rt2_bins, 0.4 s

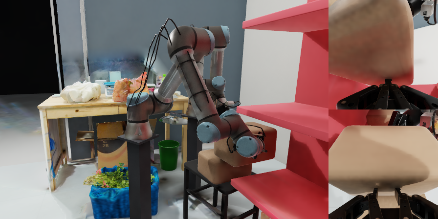R -387 -49 175, -52 32 -79, 53 85 -1, 43. L -565 65 179, 6 -96 -28, -17 -29 94, 0. Camera -785 1114 557, 59 -78 -21, -79 -61 0

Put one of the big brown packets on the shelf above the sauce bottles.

0 112 133 128 131 131 126 131 113 134 128 128 128 128 254
